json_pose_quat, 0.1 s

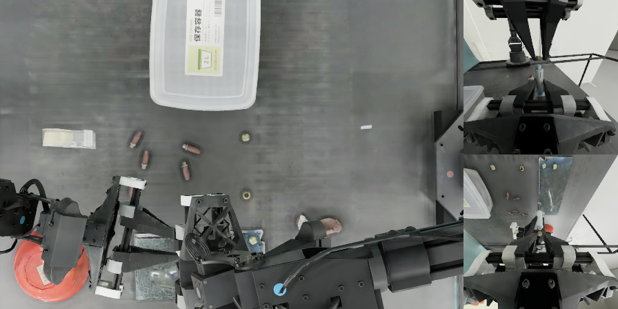R -97 13 204, -2 28 -96, -100 -3 1, 10. L -97 23 136, -21 -98 -1, -98 21 0, 15. Camera 16 12 859, 1 -8 -100, 0 -100 8
{"right": {"position": [-0.097, 0.013, 0.204], "rotation": [0.092, -0.710, 0.690, 0.105], "gripper": 0.010}, "left": {"position": [-0.097, 0.023, 0.136], "rotation": [0.547, 0.444, -0.555, 0.442], "gripper": 0.015}}

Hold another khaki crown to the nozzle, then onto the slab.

{"right": {"position": [-0.097, 0.015, 0.192], "rotation": [0.083, -0.711, 0.692, 0.097], "gripper": 0.000}, "left": {"gripper": 0.000}}
